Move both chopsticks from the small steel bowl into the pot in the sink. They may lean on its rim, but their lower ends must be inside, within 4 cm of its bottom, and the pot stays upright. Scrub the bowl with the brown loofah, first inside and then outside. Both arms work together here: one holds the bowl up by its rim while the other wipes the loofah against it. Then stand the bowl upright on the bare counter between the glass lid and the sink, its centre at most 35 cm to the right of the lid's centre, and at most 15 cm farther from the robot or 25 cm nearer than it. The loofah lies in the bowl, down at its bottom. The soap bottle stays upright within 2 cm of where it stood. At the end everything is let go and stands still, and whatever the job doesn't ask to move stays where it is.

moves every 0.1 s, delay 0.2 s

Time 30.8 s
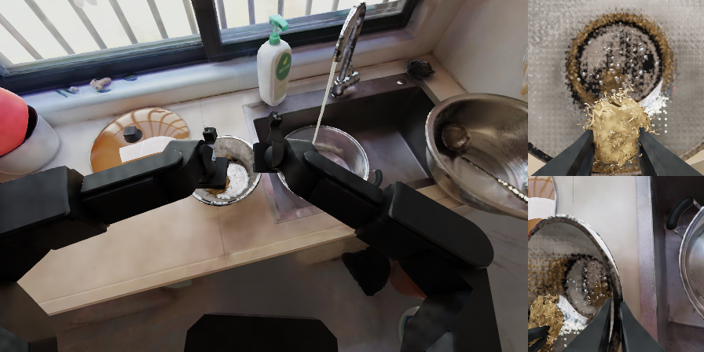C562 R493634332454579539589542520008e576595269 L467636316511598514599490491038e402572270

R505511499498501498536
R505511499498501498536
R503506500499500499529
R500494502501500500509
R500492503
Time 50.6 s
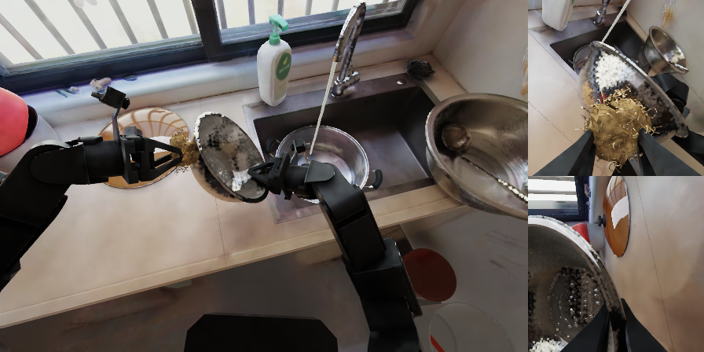C562 R489621316409530530528595489009e573642251 L461588308574548548568449447037e367591244

L513506477507499504490e501504501
L510508484503500502490
L505504495500501501490
L501502501497503500490
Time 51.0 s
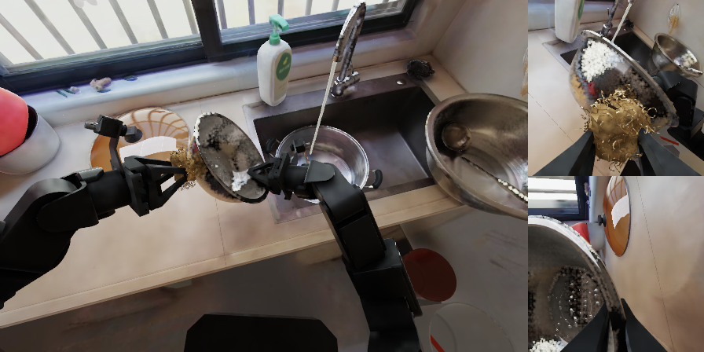C562 R489621316409530530528595489009e573642251 L464589300569545556572458445037e366592242

L496501511493504498490
L491499520490505497490
L488499529487506496490
L486499535486506495490
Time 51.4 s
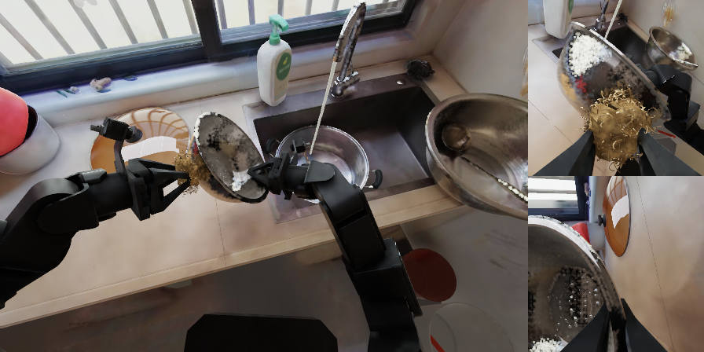C562 R489621317410530530528595488009e573642251 L465589299574548547567455441037e367592243

L485500539485505494490
R499497498 L485501538484505494490
R498497498 L487502536486504495490
R498496497 L489502533488503496490e517509520
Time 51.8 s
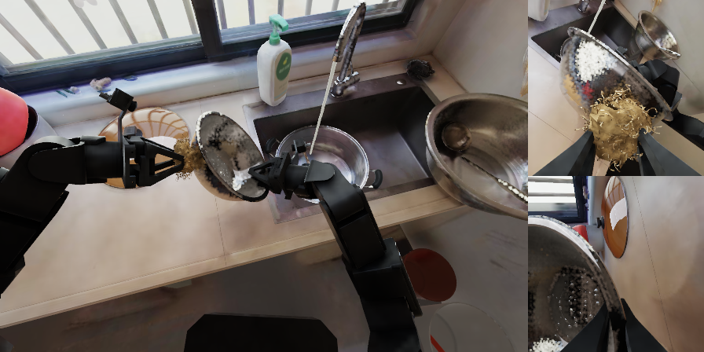C562 R489622317410531531528595487009e573642251 L462589308582552525555442440037e370593247

R498496497 L493502524491502497490e514509516
R498496498 L497501519495501497490
R499497498 L496503508498498499490
R499498499 L498502502500496500490
